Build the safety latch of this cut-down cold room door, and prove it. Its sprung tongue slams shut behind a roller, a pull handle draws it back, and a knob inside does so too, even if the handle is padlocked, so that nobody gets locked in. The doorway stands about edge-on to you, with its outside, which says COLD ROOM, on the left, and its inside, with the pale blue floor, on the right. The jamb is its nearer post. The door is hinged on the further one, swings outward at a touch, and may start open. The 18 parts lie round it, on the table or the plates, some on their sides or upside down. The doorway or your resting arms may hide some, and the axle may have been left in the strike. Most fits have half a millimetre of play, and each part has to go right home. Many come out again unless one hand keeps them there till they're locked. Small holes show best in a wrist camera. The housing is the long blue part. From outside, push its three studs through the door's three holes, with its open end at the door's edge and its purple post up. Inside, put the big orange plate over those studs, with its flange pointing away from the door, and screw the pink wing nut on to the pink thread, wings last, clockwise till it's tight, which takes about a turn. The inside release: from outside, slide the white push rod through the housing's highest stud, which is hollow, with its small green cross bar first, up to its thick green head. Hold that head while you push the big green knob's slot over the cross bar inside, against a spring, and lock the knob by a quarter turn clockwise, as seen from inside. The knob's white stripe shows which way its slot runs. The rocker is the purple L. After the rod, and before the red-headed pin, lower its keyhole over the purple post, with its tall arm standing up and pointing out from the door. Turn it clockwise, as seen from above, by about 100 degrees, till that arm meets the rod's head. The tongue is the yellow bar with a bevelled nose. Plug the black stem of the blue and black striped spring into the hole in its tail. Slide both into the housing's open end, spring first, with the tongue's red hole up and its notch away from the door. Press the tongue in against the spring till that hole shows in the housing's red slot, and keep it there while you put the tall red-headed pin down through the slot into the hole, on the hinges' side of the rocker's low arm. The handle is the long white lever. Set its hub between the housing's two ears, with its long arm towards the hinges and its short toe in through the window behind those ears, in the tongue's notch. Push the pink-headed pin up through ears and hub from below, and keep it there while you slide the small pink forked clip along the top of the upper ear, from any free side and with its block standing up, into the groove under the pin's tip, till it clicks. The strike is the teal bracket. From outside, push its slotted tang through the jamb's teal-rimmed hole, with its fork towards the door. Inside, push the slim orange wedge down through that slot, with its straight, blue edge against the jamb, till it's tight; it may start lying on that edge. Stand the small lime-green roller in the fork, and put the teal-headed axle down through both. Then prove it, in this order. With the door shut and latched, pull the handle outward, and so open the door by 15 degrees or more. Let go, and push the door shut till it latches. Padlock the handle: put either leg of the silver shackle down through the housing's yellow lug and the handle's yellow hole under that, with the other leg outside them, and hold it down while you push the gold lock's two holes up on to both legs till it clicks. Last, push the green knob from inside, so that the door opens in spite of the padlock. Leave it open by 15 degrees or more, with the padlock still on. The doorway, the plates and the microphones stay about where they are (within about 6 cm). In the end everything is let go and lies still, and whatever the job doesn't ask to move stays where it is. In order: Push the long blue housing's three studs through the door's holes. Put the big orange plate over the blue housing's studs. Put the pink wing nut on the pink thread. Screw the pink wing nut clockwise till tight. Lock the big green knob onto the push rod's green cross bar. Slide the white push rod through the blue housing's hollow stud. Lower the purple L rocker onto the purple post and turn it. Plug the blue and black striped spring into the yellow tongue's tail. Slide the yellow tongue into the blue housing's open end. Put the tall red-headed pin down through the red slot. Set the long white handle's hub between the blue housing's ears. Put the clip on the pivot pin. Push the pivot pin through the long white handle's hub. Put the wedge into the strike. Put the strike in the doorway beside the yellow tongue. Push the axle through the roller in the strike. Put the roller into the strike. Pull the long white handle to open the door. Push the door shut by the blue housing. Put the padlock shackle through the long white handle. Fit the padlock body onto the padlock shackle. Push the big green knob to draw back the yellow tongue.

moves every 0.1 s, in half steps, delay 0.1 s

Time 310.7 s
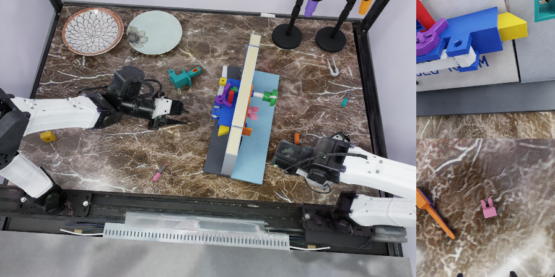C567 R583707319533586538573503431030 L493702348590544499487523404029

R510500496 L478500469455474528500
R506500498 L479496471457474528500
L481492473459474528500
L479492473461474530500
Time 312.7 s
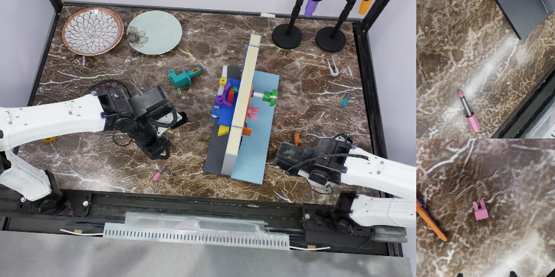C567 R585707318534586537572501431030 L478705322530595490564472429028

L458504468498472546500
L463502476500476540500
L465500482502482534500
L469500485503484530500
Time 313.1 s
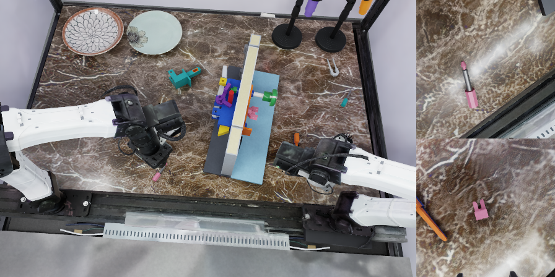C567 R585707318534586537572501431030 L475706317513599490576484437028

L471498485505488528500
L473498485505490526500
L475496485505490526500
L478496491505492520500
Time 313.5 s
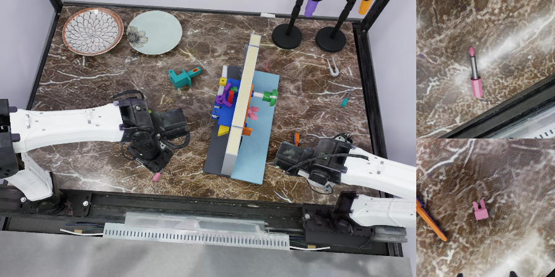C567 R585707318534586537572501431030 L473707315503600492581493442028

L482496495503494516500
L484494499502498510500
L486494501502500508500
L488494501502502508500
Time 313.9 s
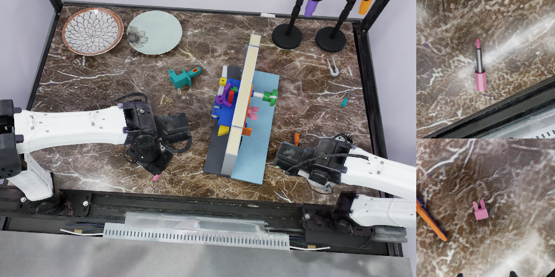C567 R585707318534586537572501431030 L472707314498600493583497445028

L488494501502502508500
L490494500502502506500
L494498500
L496500500
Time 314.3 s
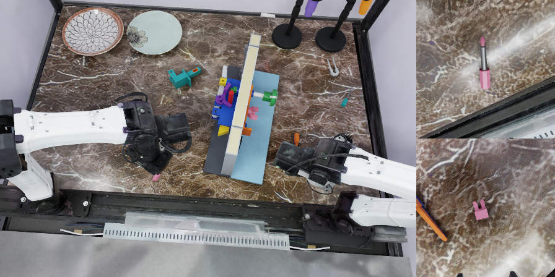C567 R585707318534586537572501431030 L471707314496600494583500444028

hold
hold
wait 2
R505520514500486500500 L510528502500498494500
R511538527500472502500 L520558503500494490500
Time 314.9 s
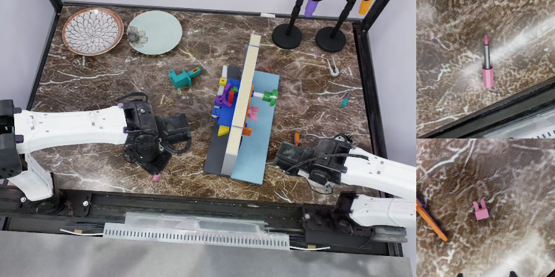C567 R585708318534586537572501431030 L470707314495600494583501444028

R511542529500468502500 L522566503500494490500
R502534538506462506500 L516576501498492492500
R490530545510458506500 L516572501498492490500
R494532542512460503500 L510570498498492492500
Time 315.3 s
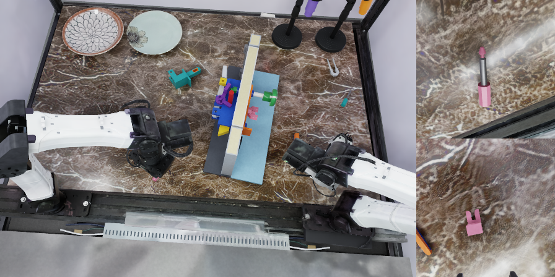C567 R589715320531587538580499439030 L471715314496600495584500445028

R496530540512464501500 L504568496498494496500
R492528538510472502500 L500558496
R490526537508480504500 L496550496498496500500
R485518531506488506500 L496536496
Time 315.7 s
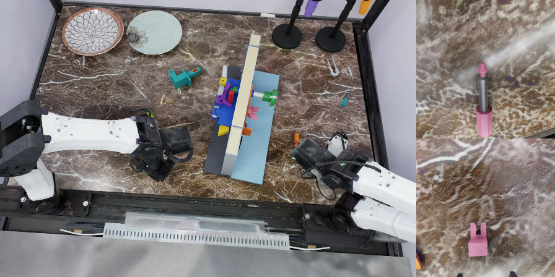C567 R591721324526586544587499451030 L471724314496600494585500447028

R487514527506492508500 L498530496
R487512521504496508500 L494528494
R493514516504500506500 L492528492
R491512512502500506500 L492524492
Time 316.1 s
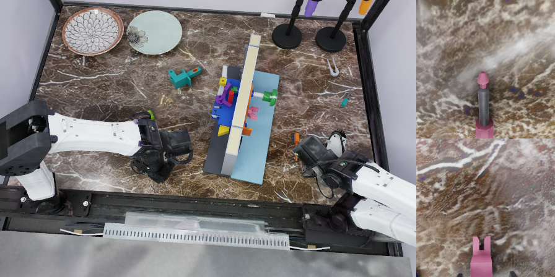C567 R592724326525586545588499453030 L471727314496600494585500447028

R491512512502500506500 L494520492
R493510514504500506500 L496514494
R495512514502500506500 L496512494
R493510512502500508500 L496512492
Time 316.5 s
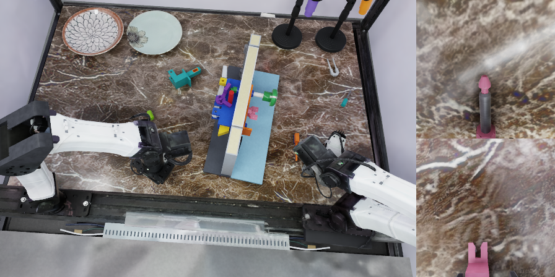C567 R593727327526586544588498452030 L471729314496600495585500447028

R489504513504498508500 L494512492
R485500511504498508500 L494510494
R484498509504498508500 L498506496
R486498509504498506500
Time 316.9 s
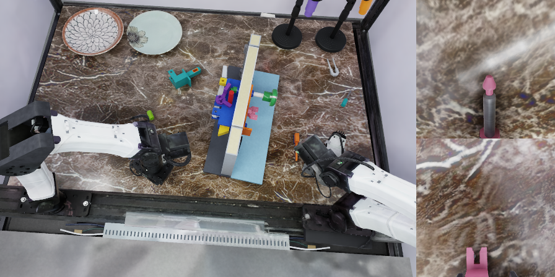C567 R594728327527586544587498451030 L470730313496600494585501448028

R486498509502498506500
R488498507502498506500
R492498504
R494498502
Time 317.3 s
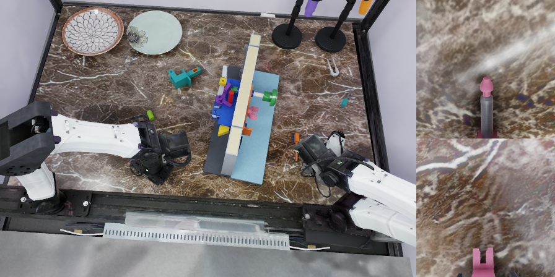C567 R593728328525586545588500452030 L470730313497600494585500448028

R496498502
hold
hold
hold
R500498502502500500477 L498500500500500502478
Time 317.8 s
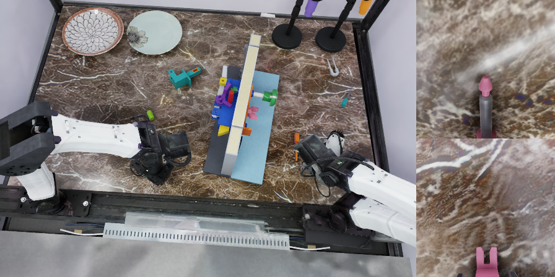C567 R592728328524586545588500452030 L470730313497600494586499448028

R500498500502500500477 L498500500500500502478
R500498500500500500487 L498498500500500502488
R500498500500500500492 L498498500500500502494
R502500500500502500492 L498500500500500502494
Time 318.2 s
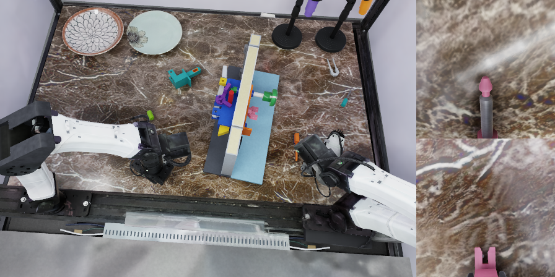C567 R592728328524586545588501452015 L470730313497600494586500448012

R502500500500500500492 L498498500500500502494
hold
hold
hold
hold
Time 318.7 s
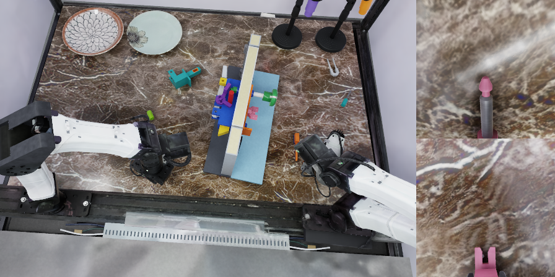C567 R592728328523586545588501452015 L470730313496600494586500448012

R506474490496500496490 L494470498498502502490
R511448481492500494490 L490442496496502502490
R502422492494500494490 L512434505495504488490
R490406504498500498490 L537436516497504470490
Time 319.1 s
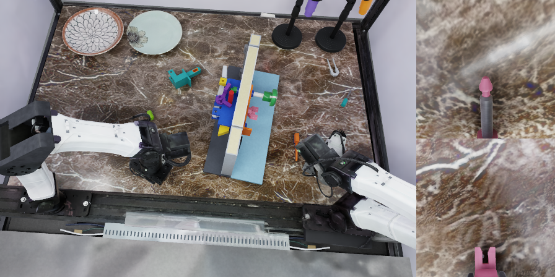C567 R593724327524586545588500452015 L468728312492599492585503448012

R488418507 L547446522498504460490
R486424507496498496490 L543456528498502458490
R486424509496498496490 L542464532500502456490
R481418513 L536470532502502458490
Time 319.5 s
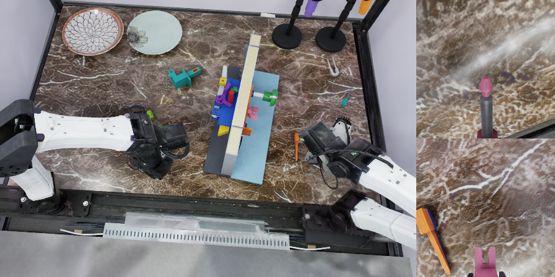C567 R590711330522586547589503454015 L472722314503599490585492449012

R484434509 L529478527502502464490
R484432509496498498490 L535476526502504462490
R486430507 L541474528504506456490
R481414511498498498490 L546470532506508452490
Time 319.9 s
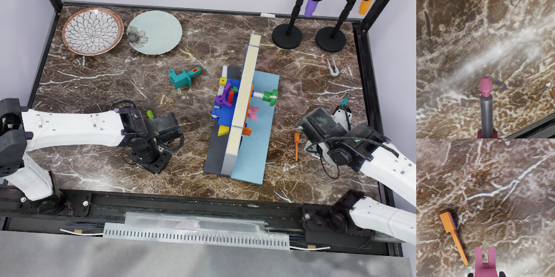C567 R586700333522586546590502455015 L473721317514598489585482450012

R484432509 L541470528506508458490
R484438505 L548468530508508456490
R486436505496498496490 L548470530508510454490
R479418513 L548468532510510449490
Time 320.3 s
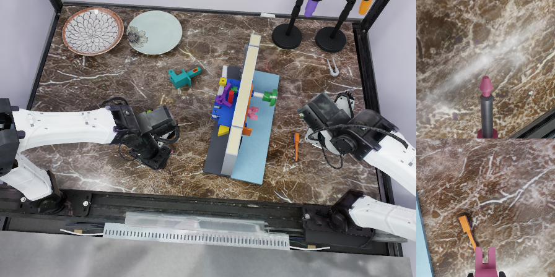C567 R583689336520586547590502457015 L476719319526596489581472449012

R483436511 L543466528510508455490
R480440507498498498490 L550462530512510453490
R476442503496496496490 L554460533514512449490
R468434510496496496490 L550460536516512449490
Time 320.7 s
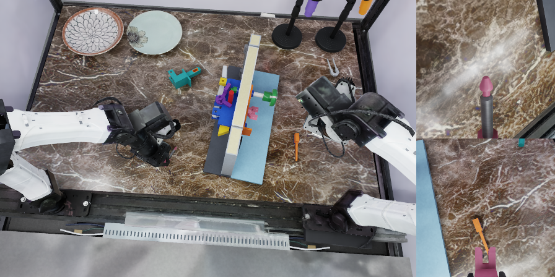C567 R579679339519586548591503459015 L479719321538592489576462448012

R457430512500494500490 L552458537519514445490
R452436510498492500490 L556452537523516443490
R454446506500492500490 L556452535523516445490
R446452509500490500490 L556450539525518445490
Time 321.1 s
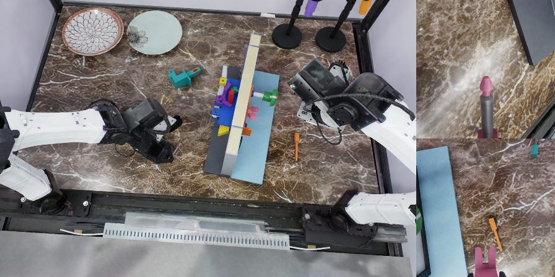C567 R571668342516586549593504464015 L482719324551585490568453444012

R438460507500488500490 L558448541527518443490
R438462509500490502490 L554448539527518445490
R428468510502488504490 L552450539529518444490
R424474508502486504490 L552452537531520444490
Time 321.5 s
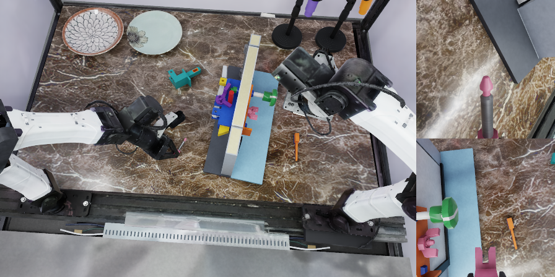C567 R561662345511585551596505471015 L486717328564577492557446438012

R420478506502484504490 L550456538529518446490
R414484504502484506490 L548460538531518448490
R412490504502484506490 L548460538531518448490
R406492505504482506490 L546456538533520446490
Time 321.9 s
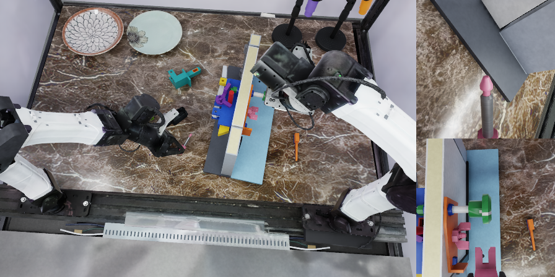C567 R549659346505585553598507480015 L490717331574566493545443431012

R430492503504486506490 L540454530530516454490
R424492506504488508490 L538454530530516454490
R420490508504488510490 L537452528532516454490
R400486509505486512490 L536458532534518452490
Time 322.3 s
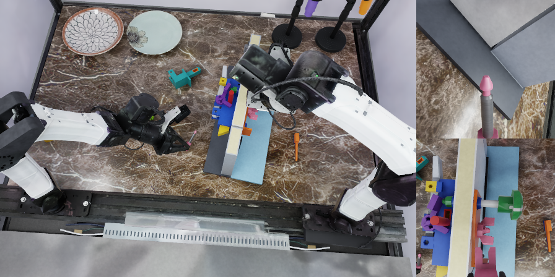C567 R538659346500584554599508487015 L494717334582557493534442426012

R418494506504488510490 L527460529530514458490
R418500504502488508490 L529456529534516456490
R416502502502488508490 L531452528540516452490
R408498503504488510490 L532454530542518452490
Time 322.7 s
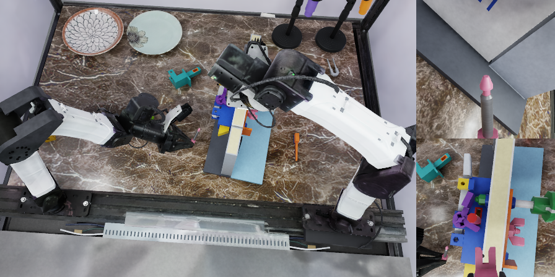C567 R527659348495584554599511492015 L497719336587548492524444421012

R416528492500486502490 L532458532544518450490
R431552483498486496490 L534452534547520448490
R451548484498490496490 L530446533546518452490
R469564480496490490490 L532438532548518452490
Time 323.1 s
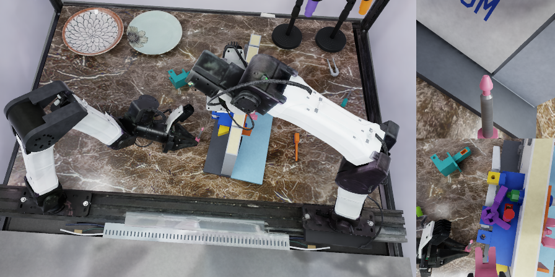C567 R516663347492584554599510498015 L500723339592538491513449415012

R483576477493492486490 L534428534550518449490
R489588473491490482490 L534430534550516449490
R489568475493492488490 L523438529544514458490
R487534485498494496490 L524440531548516456490
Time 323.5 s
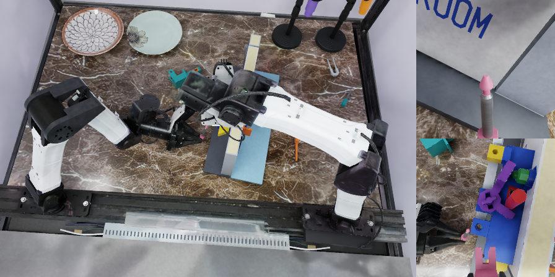C567 R515675343498587550600501502015 L504723342595528489502457410012

R486512493 L530440535556518449490
R488502497 L532442538559520447490
R492502494 L526444531561520447490
R492504494 L517440523556518453490
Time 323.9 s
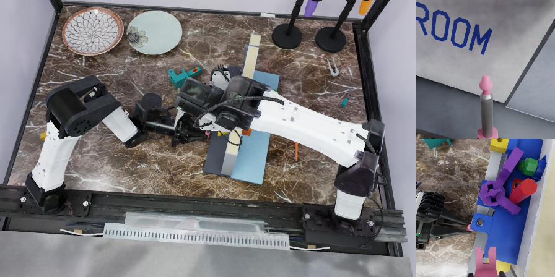C567 R514678342498587549600500503015 L508724345597517485491470405012

R494504494 L513438521552514457490
R494504494 L509446522544510464490
R496504496 L507456522538508468490
L503460518533506474490
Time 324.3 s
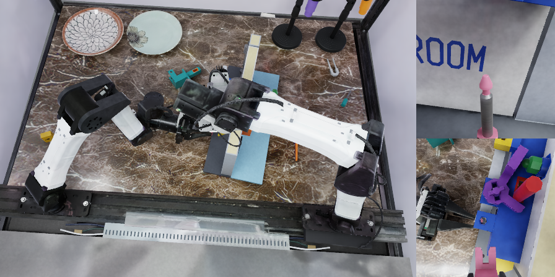C567 R513678342498587550600500504015 L511722348598507481482485403012

L503456514529504479490
L504448510525502481490
L510444509525502479490
L514442507523502481490
